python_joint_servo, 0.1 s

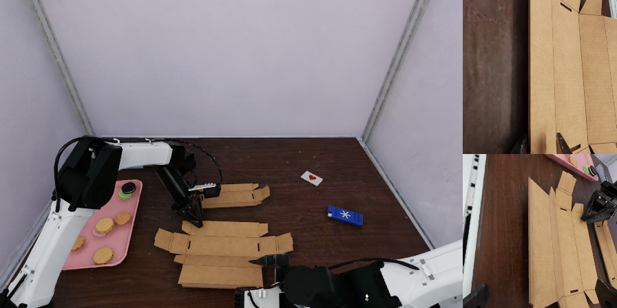R joints 88 79 30 11 25 -27, 86 -51 93, 44 69 -57, 81 -4 58, 94. L joints -29 142 109 -73 47 59, 300 90 21, -52 -54 -66, -80 5 60, 26. Camera -161 -2 665, 77 0 -64, 0 -100 0
right.servo_j([1.528, 1.383, 0.524, 0.190, 0.428, -0.470])
right.gripper.move(0.094)
left.servo_j([-0.511, 2.475, 1.907, -1.277, 0.815, 1.027])
left.gripper.move(0.026)

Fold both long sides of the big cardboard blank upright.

left.servo_j([-0.519, 2.441, 1.882, -1.246, 0.788, 0.998])
left.gripper.move(0.009)
